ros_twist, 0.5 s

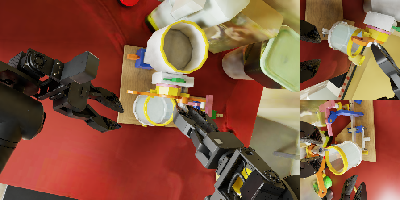R 457 4 198, 50 36 -79, -26 93 25, 26. L 399 118 108, -13 -93 -35, -92 -2 40, 35. Camera 366 336 868, 12 -35 -93, 28 -89 37

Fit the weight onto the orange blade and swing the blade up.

right_twist: {linear: {x: -0.015, y: -0.009, z: 0.025}, angular: {x: 0.00, y: 0.00, z: 0.00}}
right_gripper: {position: 0.028}
left_twist: {linear: {x: 0.000, y: 0.000, z: 0.000}, angular: {x: 0.00, y: 0.00, z: 0.00}}
left_gripper: {position: 0.035}
